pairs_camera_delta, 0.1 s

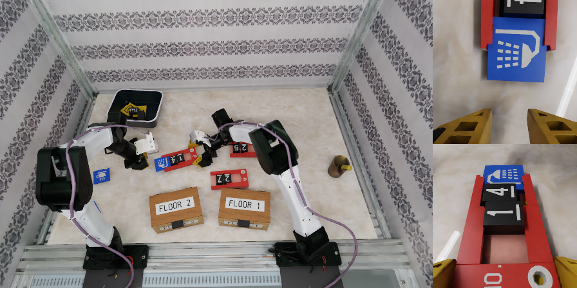R -93 44 1032, -85 47 24, -28 -79 54, 70. L -268 65 983, 38 40 83, 31 79 -53, 24. Camera 893, -3 -56 -83

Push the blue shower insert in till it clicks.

R: grip=-11 | L: position x=+3 y=+18 z=+15 rotation rx=-1.0 ry=+0.4 rz=+1.4 grip=-1
